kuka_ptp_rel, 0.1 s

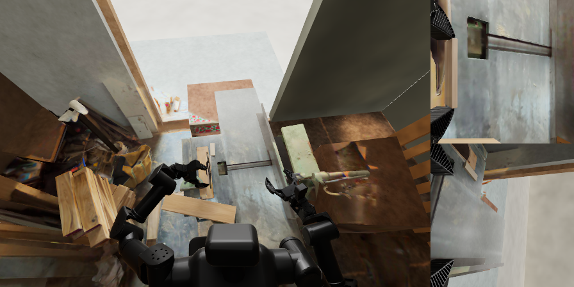R joints 43 -30 -35 -149 -44 30 11, 398 -290 221, 91 33 -26, 34 -94 0, 105. L joints -39 46 -43 -109 17 39 -62, 444 72 99, 2 -71 -71, -100 -3 0, 90. Camera 65 43 1181, 49 -3 -87, -8 -100 -1

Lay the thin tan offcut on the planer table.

L: PTP_REL {A1 -0.21, A2 0.00, A3 0.08, A4 -0.08, A5 0.04, A6 0.17, A7 -0.08}
L: GRIP(49.1)
